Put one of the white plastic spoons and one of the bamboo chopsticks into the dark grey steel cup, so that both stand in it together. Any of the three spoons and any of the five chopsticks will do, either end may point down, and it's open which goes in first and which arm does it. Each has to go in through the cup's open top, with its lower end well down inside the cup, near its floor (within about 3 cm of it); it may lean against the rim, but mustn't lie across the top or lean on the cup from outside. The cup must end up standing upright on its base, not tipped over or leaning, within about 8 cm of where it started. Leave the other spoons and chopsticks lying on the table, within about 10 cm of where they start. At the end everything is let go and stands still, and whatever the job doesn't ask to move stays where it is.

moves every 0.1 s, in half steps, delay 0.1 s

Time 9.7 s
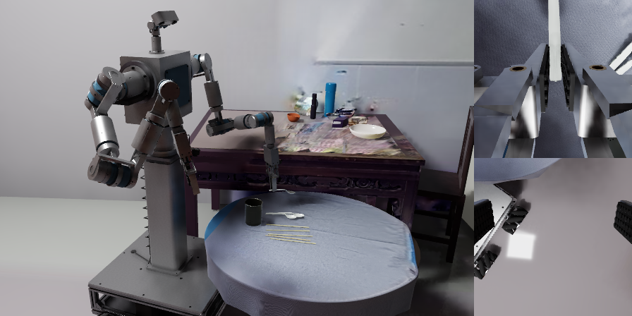C520 R465654587522597496528490405092e413629563 L542714733507600499541496409009e485649787

L453432425479490532491
L453436425479490532491e535466460
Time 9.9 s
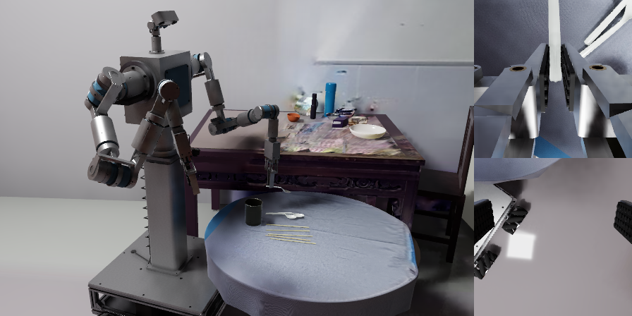C520 R465654587522597496528490405092e413629563 L537707726495600492545495411009e489646781

L453438425482490534491e538466470
L456440426481492532491
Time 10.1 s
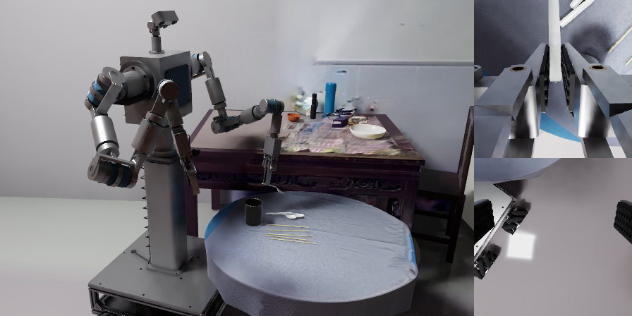C520 R465654587522597496528490405092e413629563 L531700718483597484549494413009e492643777

L453442425479492532491
L453442425480490534491
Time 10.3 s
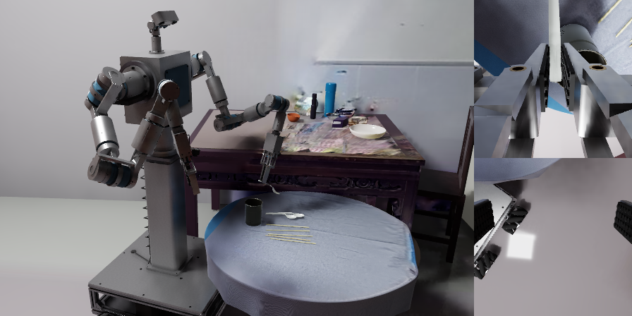C520 R465654587522597496528490405092e413629563 L527694710472593476553494415009e494639773

L453442425479490532491e524476490
L454442427481490532491e523482500
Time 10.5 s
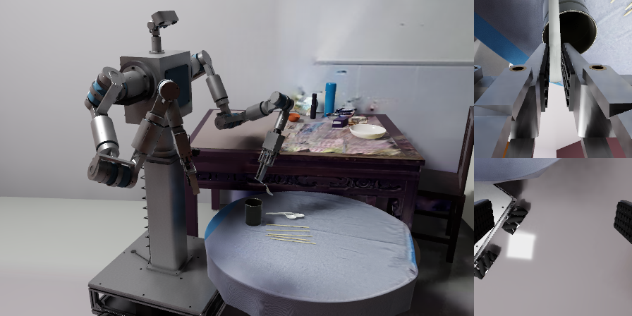C520 R465654587522597496528490405092e413629563 L521688702462587468557495418009e496637770

L458448438481490532491
L462450439479490532491
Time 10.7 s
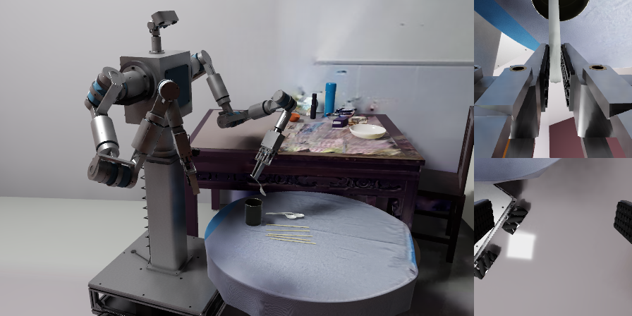C520 R465654587522597496528490405092e413629563 L517682695453579461560497420009e498635770

L471464453483492529491e513492506
L478472465485494524491e517496519
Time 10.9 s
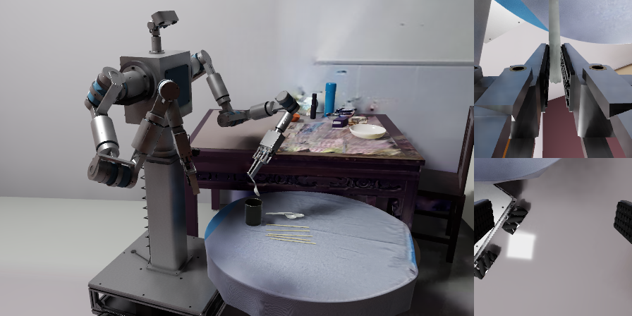C520 R465654587522597496528490405092e413629563 L513678689446570454564498423009e498634769

L488486485494496513491
L499496496
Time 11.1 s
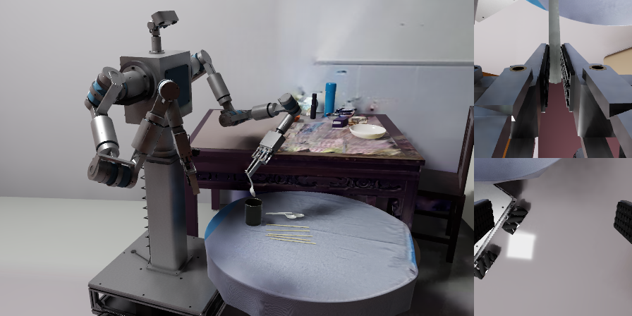C520 R465654587522597496528490405092e413629563 L511675686442564450565500424009e499634770

hold
hold
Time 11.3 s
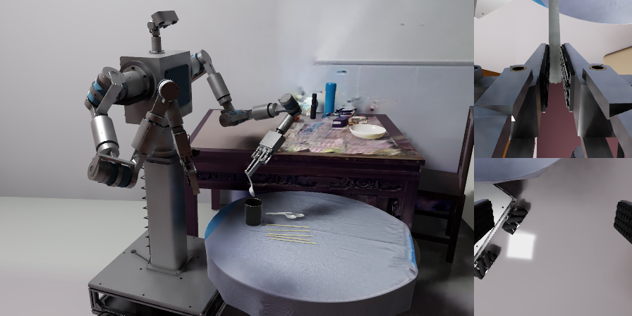C520 R465654587522597496528490405092e413629563 L511675686441563449566500424009e499634770

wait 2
L501512497e503500501
L504542492498502501491e507498508
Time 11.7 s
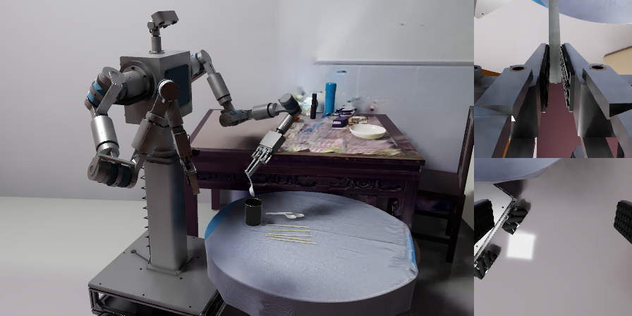C520 R465654587522597496528490405092e413629563 L511675685441563449566500425009e500634770

L506580494e515494514
L511608502e519492519
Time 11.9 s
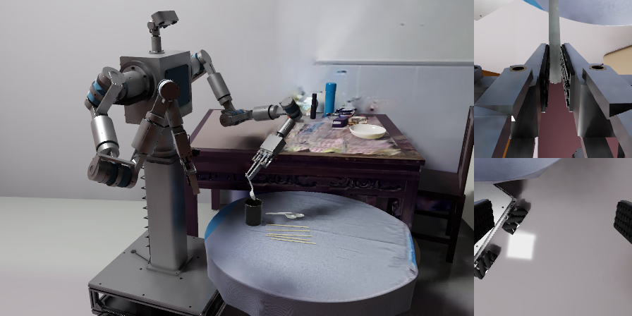C520 R465654587522597496528490405092e413629563 L512681684441563449565499424009e500633771

L513618514e521490518
L514606523503498501491e518490515
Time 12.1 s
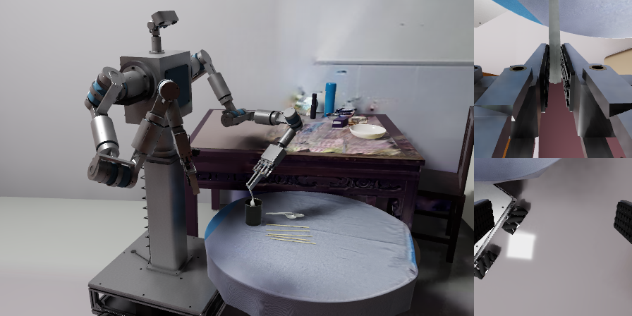C520 R465654587522597496528490405092e413629563 L512693685441562449565499424009e502633773

L509568520e512494511
L505526509e503500508
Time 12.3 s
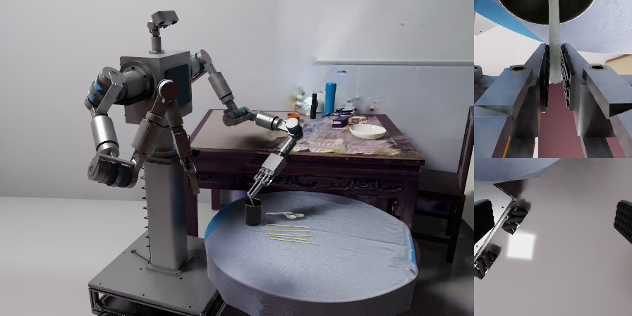C520 R465654587522597496528490405092e413629563 L513703687441563449565500424009e504631774

L502504499
Le495506504
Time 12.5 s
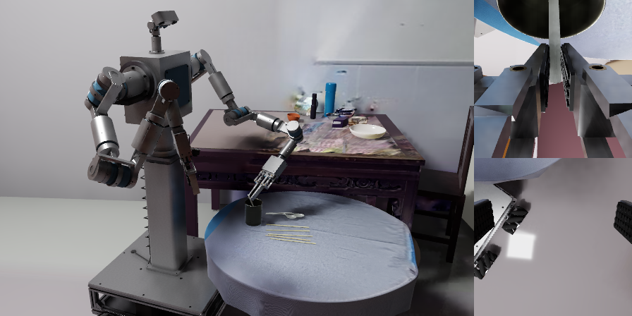C520 R465654587522597496528490405092e413629563 L514705688441563449565500424009e505631775

Le496508506
Le496508506
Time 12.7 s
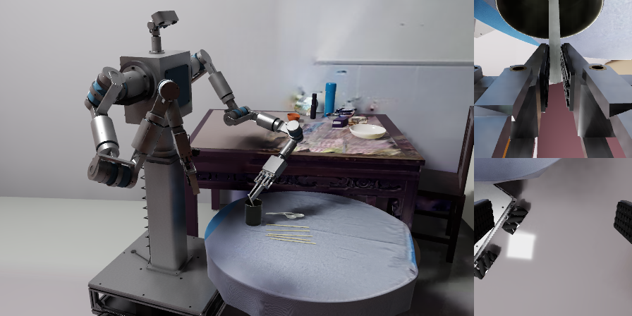C520 R465654587522597496528490405092e413629563 L514705688441563449565500424009e505630775

Le496508506
Le494508506
L501500502502498499540e496508508
L501498502502498499540e497506510
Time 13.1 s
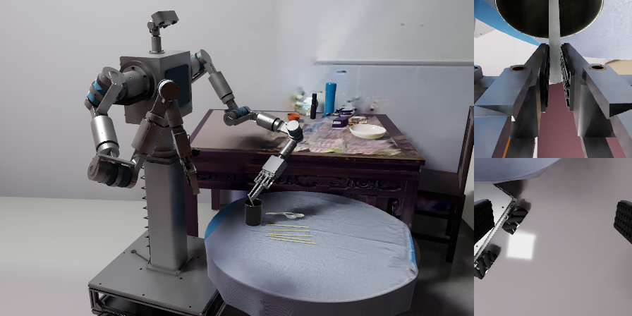C520 R465654587522597496528490405092e413629563 L514705688441563449565500424013e505631775

L504496505499500498540
L506492506500500500540
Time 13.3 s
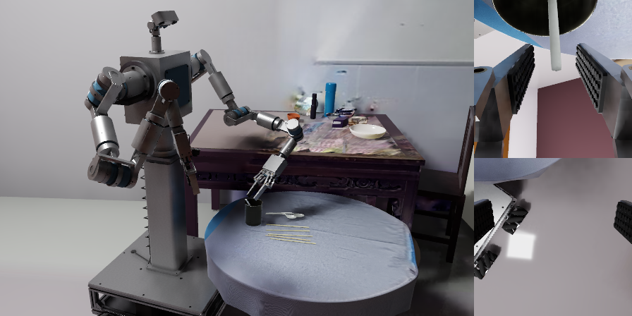C520 R465654587522597496528490405092e413629563 L515704688442563449566500425043e505631775

L520472516500500500540
L533452529500500500531
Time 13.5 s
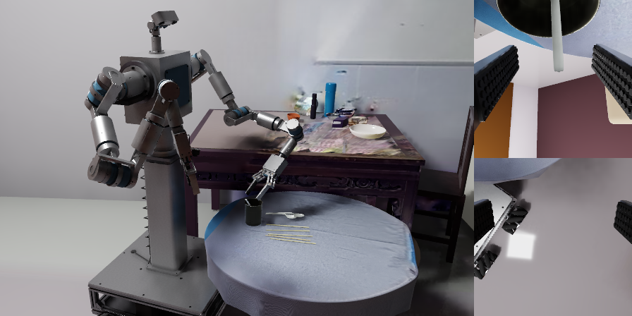C520 R465654587522597496528490405092e413629563 L515704689441563450565500424070e506630776

L548432541500500500514
L556422546
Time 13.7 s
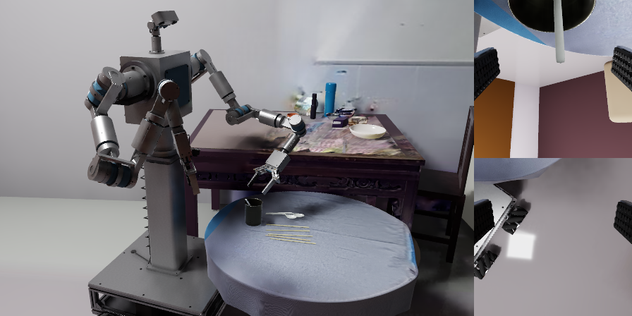C520 R465654587522597496528490405092e413629563 L519698693441563450565500424090e508628778

L549434538
L538452531
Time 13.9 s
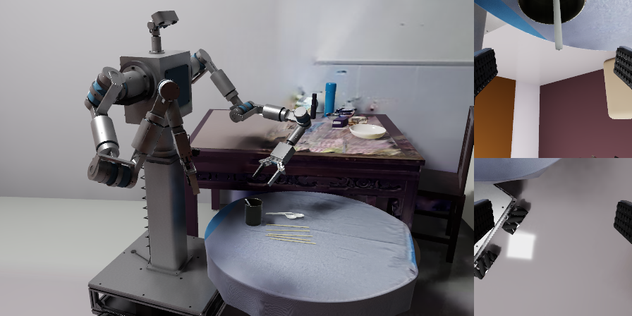C520 R465654587522597496528490405092e413629563 L525690697441563450565500424091e512625780

L518476517
L506494506
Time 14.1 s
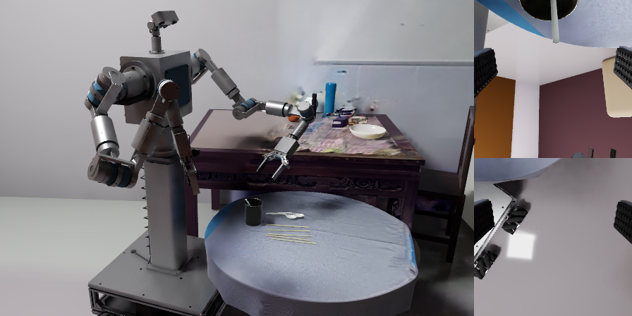C520 R465654587522597496528490405092e413629563 L529685700441563449565499424091e514622781

hold
hold
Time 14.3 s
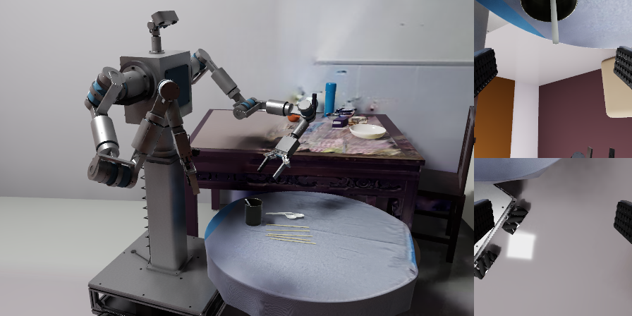C520 R465654587522597496528490405092e413629563 L529685700441563449565500424091e514621781

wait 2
L499508503503500497500e494508502
L494530508510504492500e493510498
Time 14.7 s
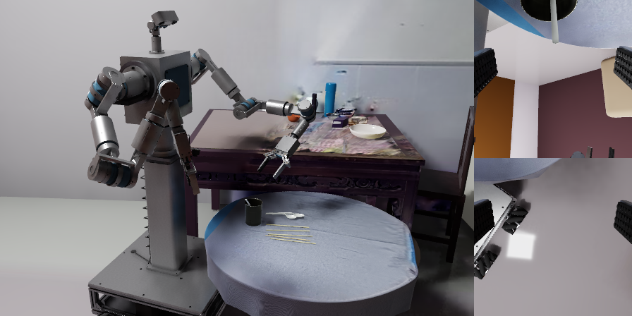C520 R465654587522597496528490405092e413629563 L529685700442564449565500424091e514622781

L493560517516510486500e490512491
L496582525522516478500e487514486
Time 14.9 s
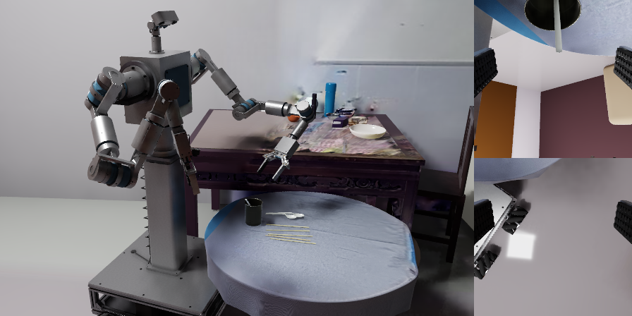C520 R465654587522597496528490405092e413629563 L529689702443568454564501423091e513623781

L498596532528520469500e481520481
L505600534529526462500e476524479
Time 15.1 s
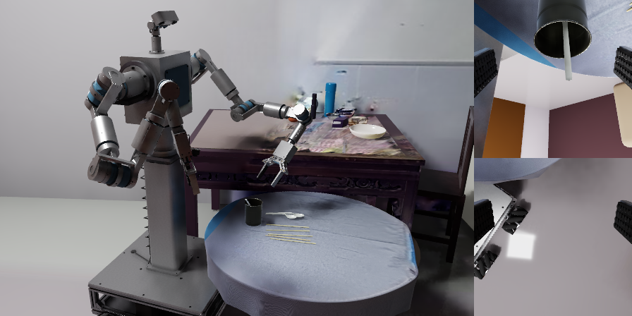C520 R465654587522597496528490405092e413629563 L529699705447577464559502419091e512624779

L517596530528530459500e474522473
L531586521526534453500e473522471
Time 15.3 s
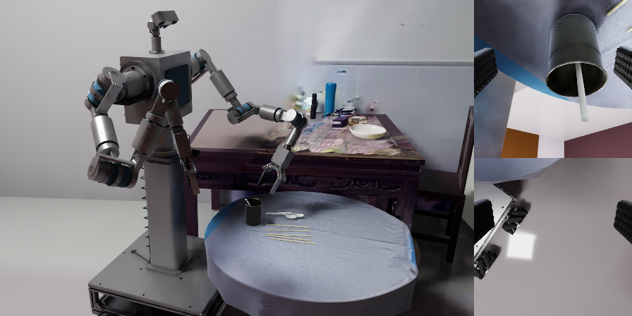C520 R465654587522597496528490405092e413629563 L530709708456587478551504414091e509627777

L539570508523536450500e469524471
L545548489518538447500e466524469
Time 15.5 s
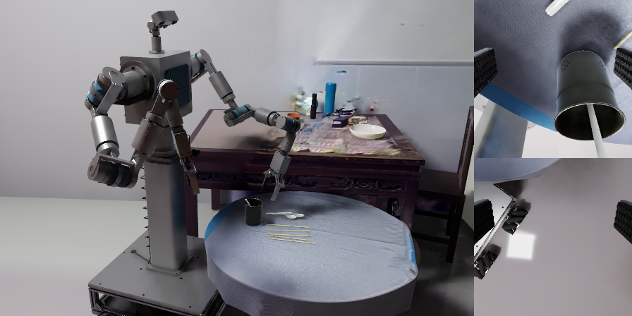C520 R465654587522597496528490405092e413629563 L534718710471595492540504408091e506629774

L547526465513540447500e466522467
L543508445510540448500e466518467
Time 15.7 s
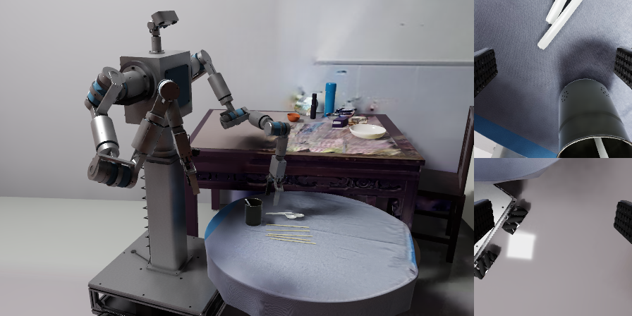C520 R465654587522597496528490405092e413629563 L539722709490599501527504404091e503632770

L537490430505540452500e467516471
L528476421500536458500e468514475
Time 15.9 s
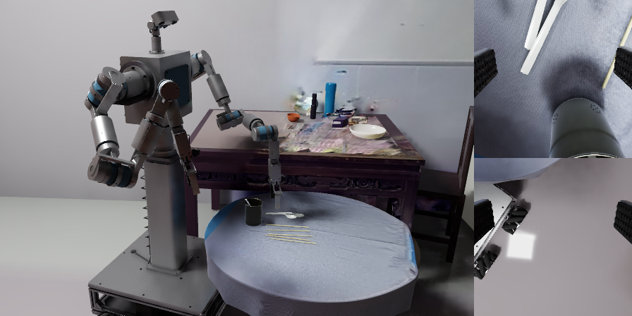C520 R465654587522597496528490405092e413629563 L544723703509599504513503401091e499633767

L516466418496532463500e471512478
L508466425496526470500e475510483
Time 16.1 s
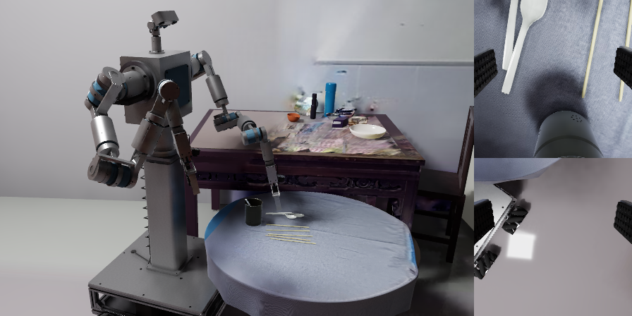C520 R465654587522597496528490405092e413629563 L546720694525597502500502400091e496635764

L501472442497518478500e482506485
L498482463498512488500e489504493
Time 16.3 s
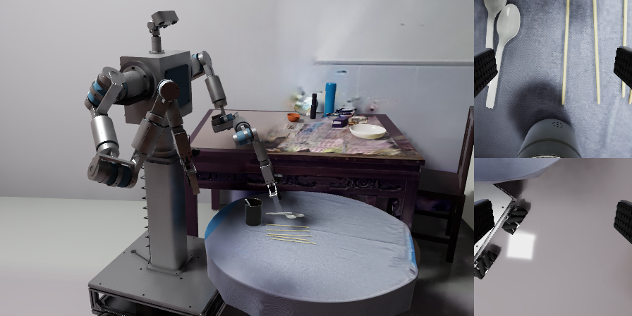C520 R465654587522597496528490405092e413629563 L547716687534594498492501400091e494636762

L497494486499506496500e496504499
hold
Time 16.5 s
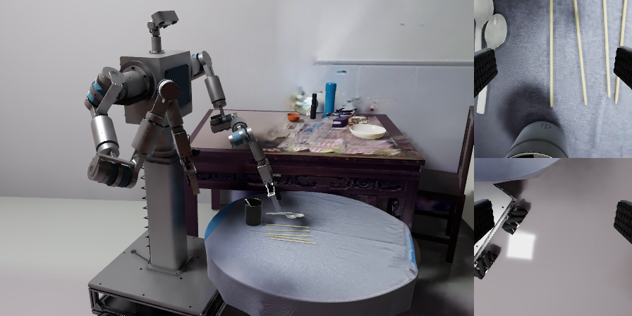C520 R465654587522597496528490405092e413629563 L547715683537593496488501401091e493636761

hold
hold
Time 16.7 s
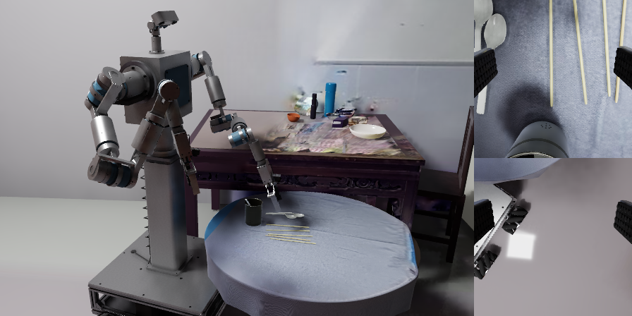C520 R465654587522597496528490405092e413629563 L547715683537593496488501401091e493636762

hold
L504524499499498498500e489508499
L510580503e466520495
L502624512e451528492
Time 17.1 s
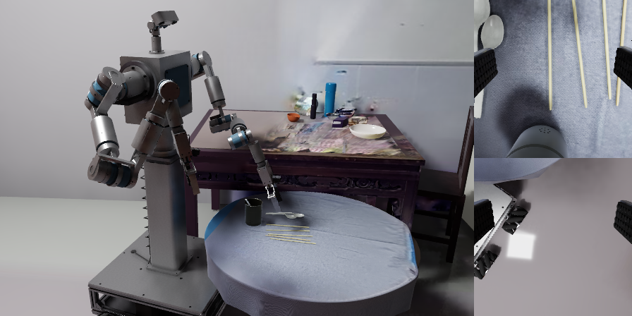C520 R465654587522597496528490405092e413629563 L548719683539592496488501401091e491637761

L489608512e458522493
L489548506e482510496
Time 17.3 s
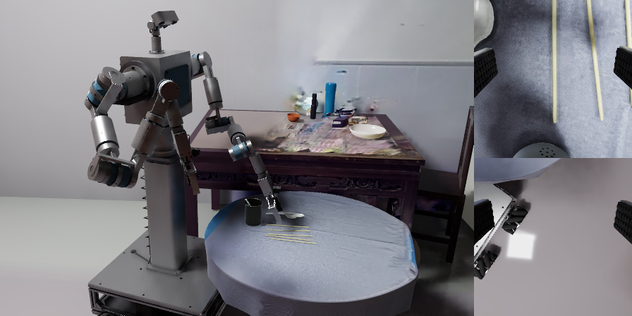C520 R465654587522597496528490405092e413629563 L548732685539592496488501401091e486640761

L497508499
hold
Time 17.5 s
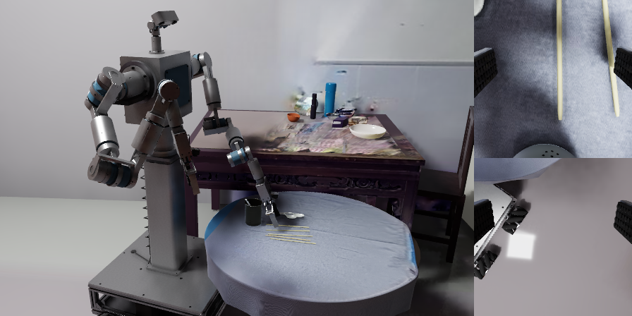C520 R465654587522597496528490405092e413629563 L546737686538592497488501401091e484641761

hold
hold
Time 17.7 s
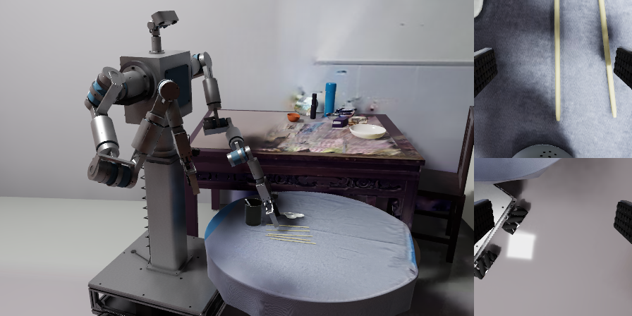C520 R465654587522597496528490405092e413629563 L546736686538592496488501401091e484641760

hold
L500500500501500502460
L500502500501500502460
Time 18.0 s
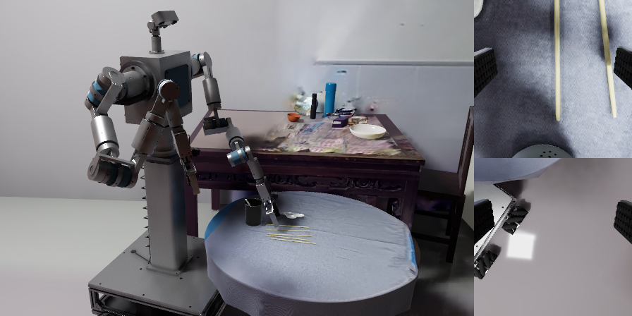C520 R465654587522597496528490405092e413629563 L546736686538592496488501401086e484641760

L499502498500500500460
L499502498500500500462
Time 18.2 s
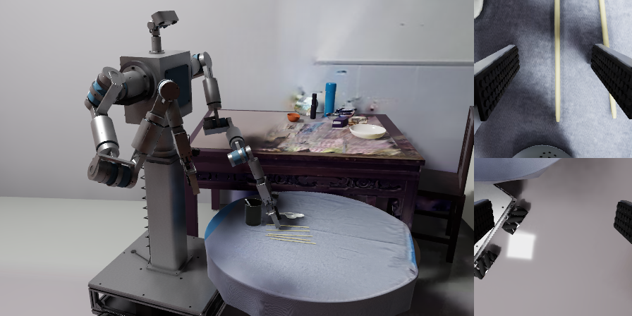C520 R465654587522597496528490405092e413629563 L546736685538593496488501401053e484641760

L499502498500500500478
L500504500500500500491
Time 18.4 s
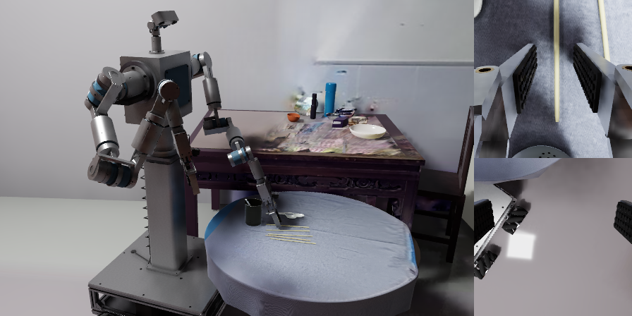C520 R465654587522597496528490405092e413629563 L546737685538593496488501401027e484641760

L500504500
L500504500
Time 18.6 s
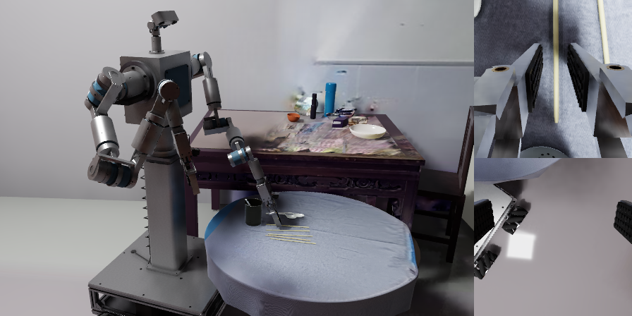C520 R465654587522597496528490405092e413629563 L546737685538592496488501401021e484640760

L500500500
L500500500
